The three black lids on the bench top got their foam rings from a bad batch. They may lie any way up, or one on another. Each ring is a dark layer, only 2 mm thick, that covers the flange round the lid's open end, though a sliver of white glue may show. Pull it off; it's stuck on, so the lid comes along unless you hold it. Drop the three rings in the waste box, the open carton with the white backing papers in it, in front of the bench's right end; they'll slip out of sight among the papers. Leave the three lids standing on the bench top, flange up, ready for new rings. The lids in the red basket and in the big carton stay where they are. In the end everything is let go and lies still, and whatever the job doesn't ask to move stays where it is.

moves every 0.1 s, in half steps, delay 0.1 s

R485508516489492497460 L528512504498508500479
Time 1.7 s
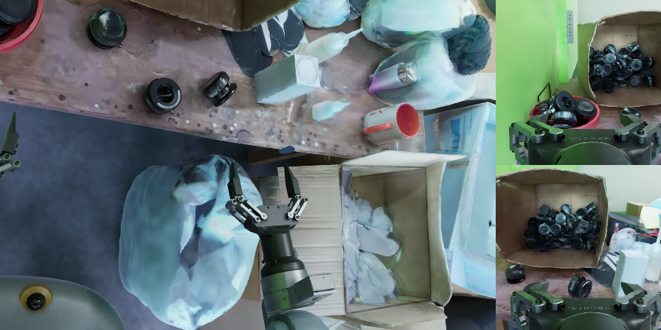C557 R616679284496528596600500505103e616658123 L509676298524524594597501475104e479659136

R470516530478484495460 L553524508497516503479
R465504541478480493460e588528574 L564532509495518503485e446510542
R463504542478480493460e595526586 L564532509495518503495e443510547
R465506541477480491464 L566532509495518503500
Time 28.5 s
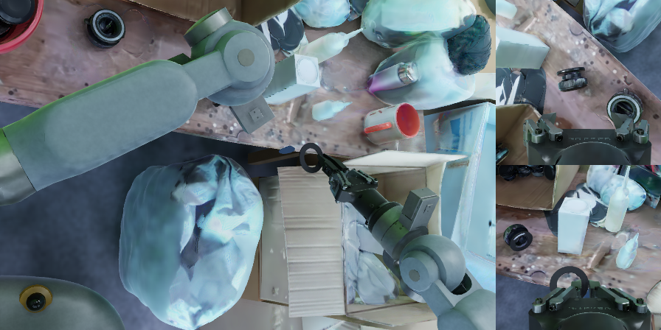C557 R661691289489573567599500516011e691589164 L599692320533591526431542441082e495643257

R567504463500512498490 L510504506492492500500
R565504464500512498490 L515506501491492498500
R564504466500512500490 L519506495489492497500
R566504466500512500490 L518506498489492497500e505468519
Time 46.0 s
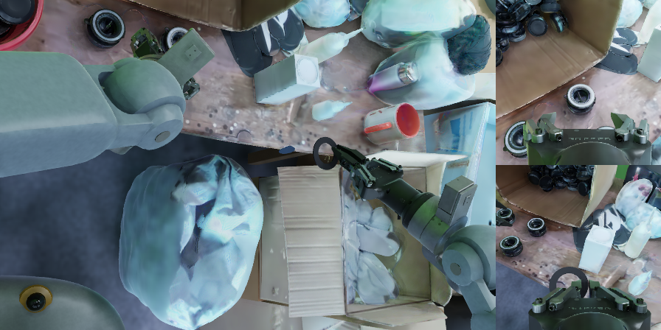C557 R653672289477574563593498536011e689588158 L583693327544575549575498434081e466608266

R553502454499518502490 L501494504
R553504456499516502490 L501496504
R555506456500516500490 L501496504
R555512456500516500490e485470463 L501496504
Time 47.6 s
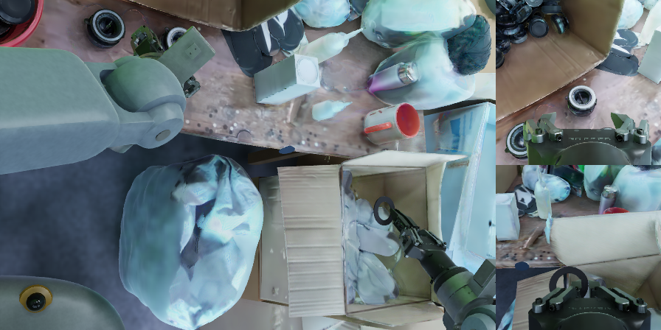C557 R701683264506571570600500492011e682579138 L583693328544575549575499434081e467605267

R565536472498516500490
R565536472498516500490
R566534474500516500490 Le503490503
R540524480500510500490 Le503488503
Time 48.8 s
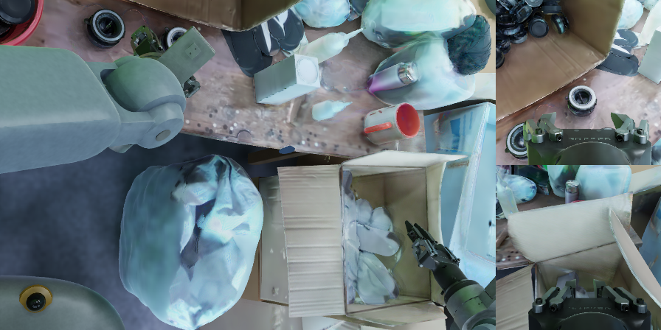C557 R715685258515571569598500478025e681577137 L583693328544575549575499434081e468604268

R491482498
R491486498
R494488499
R494488499
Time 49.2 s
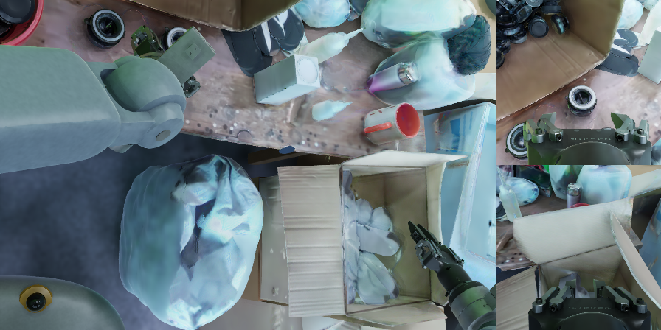C557 R713681257515571569598500478025e680576135 L583692328545575549575499434081e468604268

R494486499
R494488499
R496494501
hold
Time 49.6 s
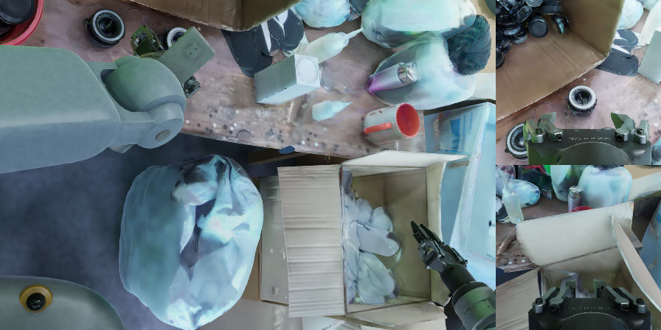C557 R712679257515571569598500478025e679575133 L583692328545575549575499434081e468604268

hold
hold
hold
hold
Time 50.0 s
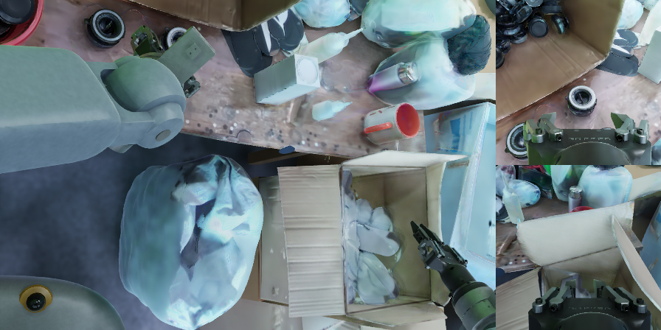C557 R712679257515571569598500478025e679575133 L583692328545575549575499434081e468604268

hold
hold
hold
hold
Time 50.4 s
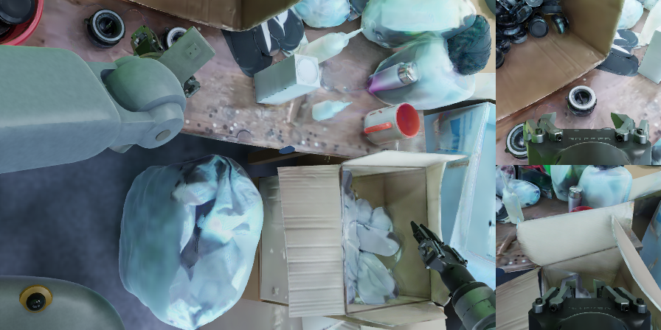C557 R712679257515571569598500478025e679575133 L583692328545575549575499434081e468604268

hold
hold
hold
hold
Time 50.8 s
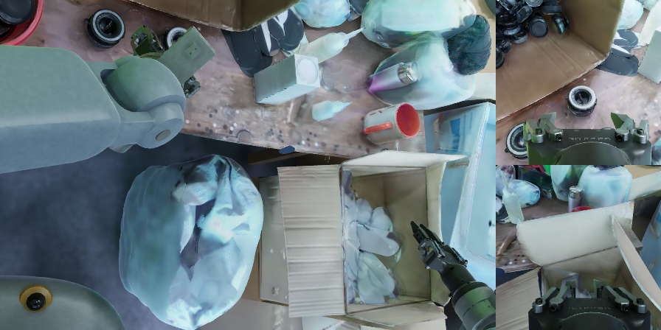C557 R712679257515571569598500478025e679575133 L583692328545575549575499434081e468604268

done
